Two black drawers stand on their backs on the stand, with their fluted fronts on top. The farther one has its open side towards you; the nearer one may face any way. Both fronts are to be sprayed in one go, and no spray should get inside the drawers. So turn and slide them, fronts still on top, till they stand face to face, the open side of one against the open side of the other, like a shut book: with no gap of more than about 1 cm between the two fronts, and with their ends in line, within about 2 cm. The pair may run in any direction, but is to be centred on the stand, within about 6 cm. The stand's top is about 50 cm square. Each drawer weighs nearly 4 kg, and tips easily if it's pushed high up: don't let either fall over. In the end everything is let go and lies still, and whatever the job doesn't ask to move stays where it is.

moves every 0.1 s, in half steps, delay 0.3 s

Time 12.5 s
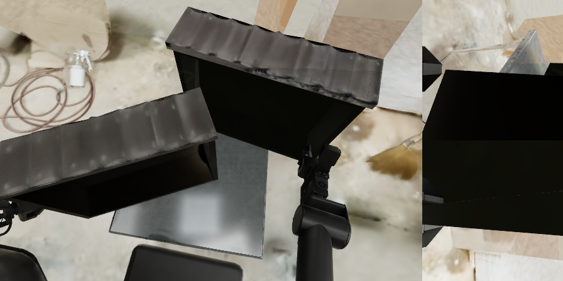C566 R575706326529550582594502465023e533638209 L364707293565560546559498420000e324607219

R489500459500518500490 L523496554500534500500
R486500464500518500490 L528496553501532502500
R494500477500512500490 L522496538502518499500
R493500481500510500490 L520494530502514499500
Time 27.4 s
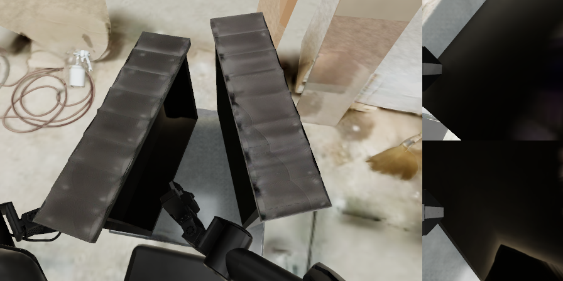C566 R457705295457548576583490554000e542631215 L410709276574563523534494406000e327612221

R537500451499498502500 L518498489499494498500
R548506438 L521498486499494496500
R530504457496500499500 L517496487
R531504461 L517496487498496499500
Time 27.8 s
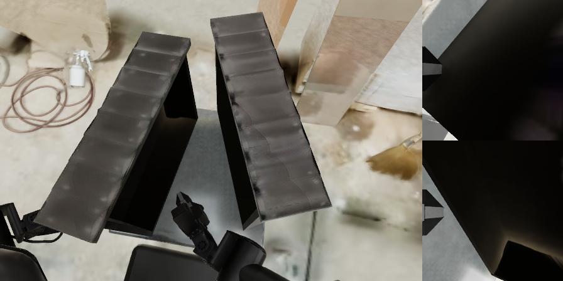C566 R464704286456548576583491554000e549628209 L411709276573564525536495407000e327612220

R542502456497500503500 L522498488498492499500
R553508443 L525496485499492496500
R533506460 L519496487
R536506464496498499500 L519496487498496499500
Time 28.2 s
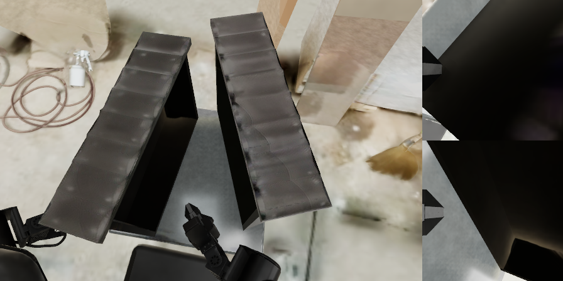C566 R472704277455549575583493555000e554624204 L413709275571564528540495409000e328613219

R548502461498496501500 L522498488498492499500
R562506453496496499500e524468467 L529496486499490496500
R539508467e514482474 L522496488499494496500
R545504474 L521496486499496496500
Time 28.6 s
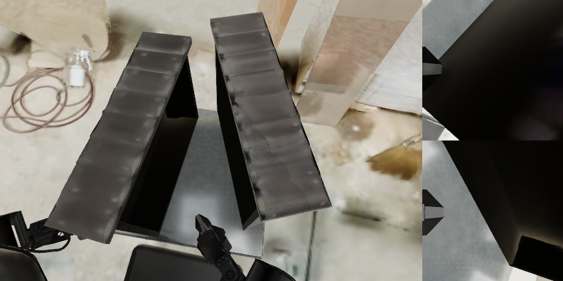C566 R480705269454550573583495556000e559619199 L416709274570564532545495411000e329614217

R554502471498498501500 L522498488499492498500
R571508465 L527496487498490499500
R546506478 L522496488
R546506480496498499500 L522496488499496496500
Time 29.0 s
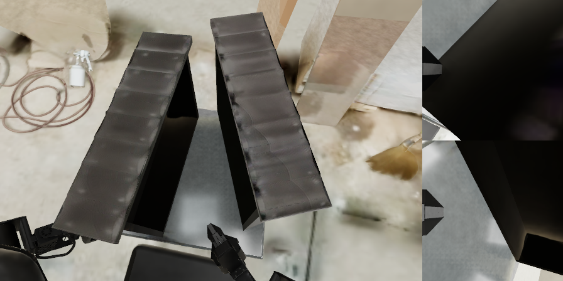C566 R489705263452550572582496558000e562614195 L419709273568564536550495414000e330615214

R558502478496496501500 L524498488499492496500
R578508475496496499500 L527496487499492496500
R549506483 L522496488
R551506489497498497500 L520496491499494498500
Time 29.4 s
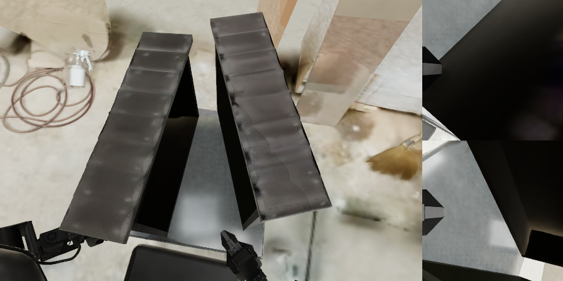C566 R499705258450551570581498559000e566609193 L422709272566564540555495417000e332617212

R559502489496496499500 L522498490499492498500
R579506487495496497500 L529496486497492497500
R550504493 L522496488498494499500
R552502501498498499500 L520496491499494498500
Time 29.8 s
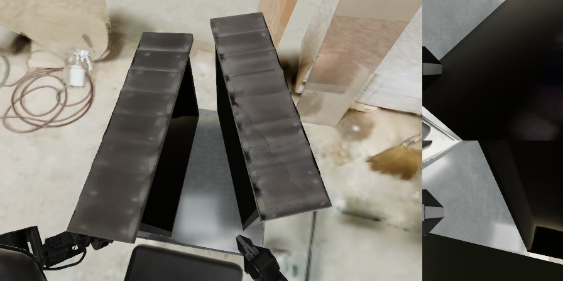C566 R511706255448553567579499562000e568605192 L425709271564563544560495420000e334619210

R561500505496496501500 L522498490499492498500
R581502510497496497500 L528496488499490496500
R552500507 L522496490499496496500
R550502518497498497500 L522496490497496497500
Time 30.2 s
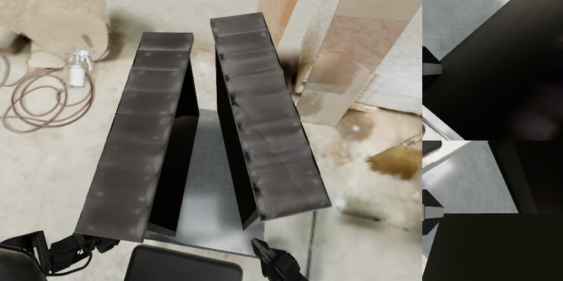C566 R522706253446554564577502564000e569603192 L428709270561564547564496424000e336621207

R558502524496494499500 L523498492498492499500
R573500534497496497500 L527496491499492496500
R546500525 L520496491
R534500536497496497500 L515496494499498498500
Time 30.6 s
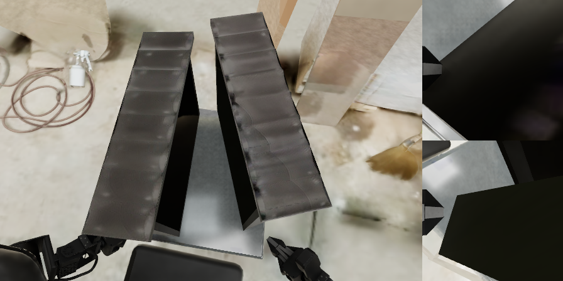C566 R533707255444557560575503567000e570602193 L431709269558564550568495427000e339623205

R536502550493494498500 L511498495499496498500
R548496572495496497500e494514518 L515498494
R529496546e494514508 L513498494
R515498548499498498500 L497498497
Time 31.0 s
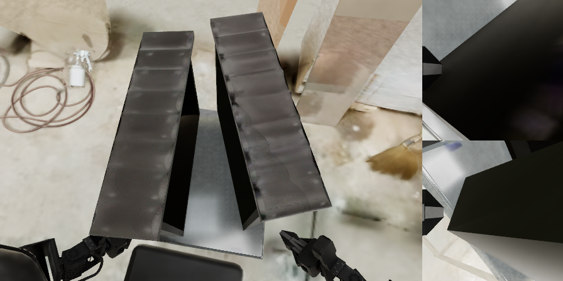C566 R543707260442560556572505569000e570602195 L434709268557563553571495430000e341624203

R508506556493494498500 L485496500
R511498582495496497500 L476498502
R509494558 L481498505
R500496554499498498500 L483494490501500498500
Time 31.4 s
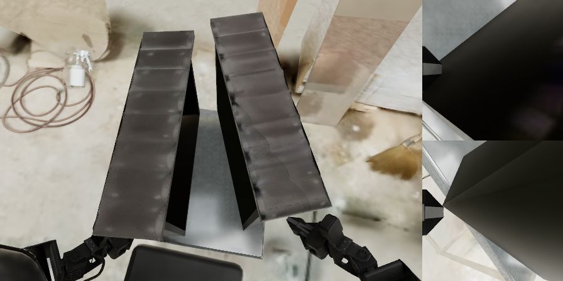C566 R548708270441562551570507571000e569605199 L434708267557563553571494430000e341624203

R497502561495496495500 L484488477504504493500
R492496581497496497500 L478490471504506493500
R496494557 L480500480
R493496553498498499500 L488496472505506495500
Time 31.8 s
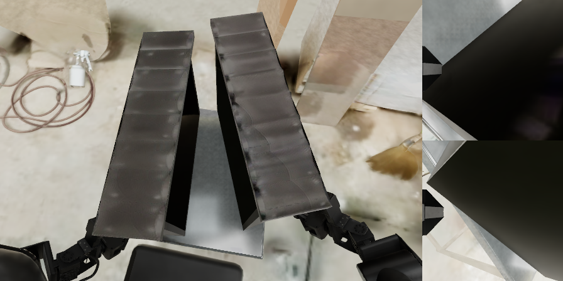C566 R549708281441565547568509573000e567607205 L431706267559561553571493430000e339622203

R489502561495496495500 L498486461509510487500
R482496581497496497500 L496490445507512488500
R489496553 L496496462502508493500
R489496551498498499500 L515498469504510493500
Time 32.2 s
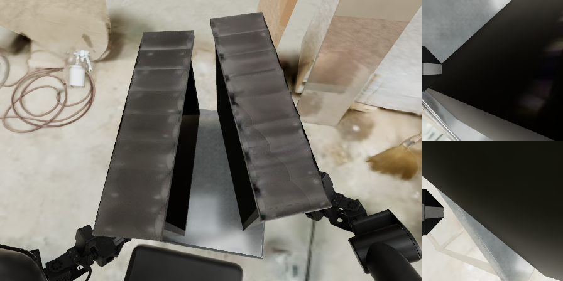C566 R547708295441568543566510574000e564610213 L430703261566553553566492425000e336618201

R484502558495498495500 L535490468509514487500
R475496571497498497500 L538492465509512485500
R482496557498498499500 L539496477509510485500
R489498544497498497500 L542500485507510488500
